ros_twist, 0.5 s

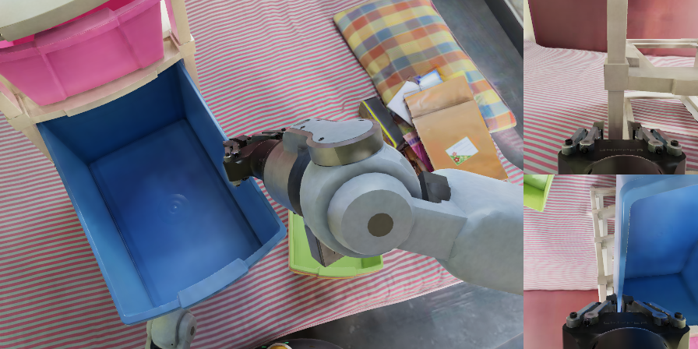R 400 35 689, 62 32 -72, -33 93 13, 8. L 484 317 132, 88 34 -35, 36 -93 -1, 33. Camera 106 45 1241, 40 -7 -91, -19 -98 0

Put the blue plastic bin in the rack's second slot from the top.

right_twist: {linear: {x: 0.020, y: 0.007, z: -0.001}, angular: {x: 0.00, y: 0.00, z: 0.00}}
right_gripper: {position: 0.000}
left_twist: {linear: {x: 0.000, y: 0.000, z: 0.000}, angular: {x: 0.00, y: 0.00, z: 0.00}}
left_gripper: {position: 0.034}
